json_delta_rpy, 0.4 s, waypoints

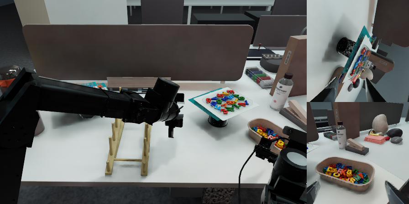R 201 -442 153, 78 -62 -8, -62 -78 -1, 88. L 365 -150 171, 72 -52 -46, 52 -4 85, 36. Camera -212 -47 581, 84 -1 -55, -1 -100 0

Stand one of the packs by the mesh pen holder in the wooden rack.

{"right": {"position": {"x": 0.1, "y": 0.1, "z": 0.1}}, "left": {"position": {"x": -31.7, "y": -120.6, "z": -4.7}, "rotation": {"roll": -2.5, "pitch": -30.6, "yaw": 2.3}, "grip": 0.31}}
